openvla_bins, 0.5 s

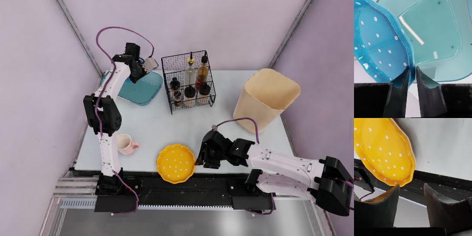R 109 207 773, -41 28 87, 89 35 31, 42. L -223 -216 929, 6 -4 100, 54 84 0, 11. Camera 849, -3 -51 -86

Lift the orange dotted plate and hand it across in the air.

131 135 129 127 128 129 125 126 138 162 127 123 122 0
